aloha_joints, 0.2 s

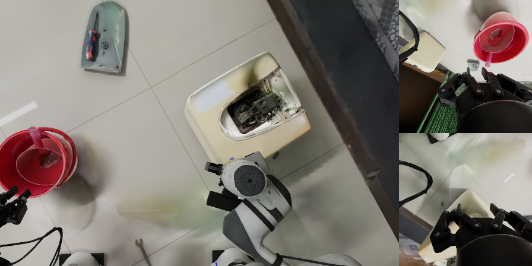R joints -100 49 122 -137 -40 100 61, 410 -236 299, -3 0 -100, 29 96 -1, 87. L joints 36 -55 -5 -157 -45 114 54, 366 361 400, 54 -35 -76, 20 94 -29, 40. Camera 500 -78 1336, 3 -7 -100, 0 -100 7
[0.627, -0.959, -0.094, -2.743, -0.780, 1.994, 0.948, 0.45, -1.739, 0.861, 2.130, -2.385, -0.697, 1.746, 1.073, 0.99]

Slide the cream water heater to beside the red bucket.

[0.627, -0.959, -0.094, -2.743, -0.780, 1.994, 0.948, 0.46, -1.742, 0.862, 2.125, -2.393, -0.705, 1.762, 1.074, 0.98]
